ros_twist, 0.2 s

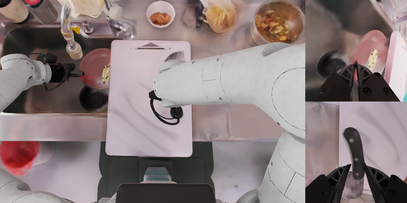R 324 -50 108, 15 -5 -99, -12 99 -7, 37. L 448 316 -15, 27 -51 -82, 21 -80 57, 3. Camera 140 11 861, 21 1 -98, 1 -100 -1

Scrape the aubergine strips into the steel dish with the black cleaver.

right_twist: {linear: {x: 0.001, y: -0.004, z: -0.057}, angular: {x: -0.26, y: -0.02, z: 0.00}}
right_gripper: {position: 0.000}
left_twist: {linear: {x: 0.000, y: 0.000, z: 0.000}, angular: {x: 0.00, y: 0.00, z: 0.00}}
left_gripper: {position: 0.000}
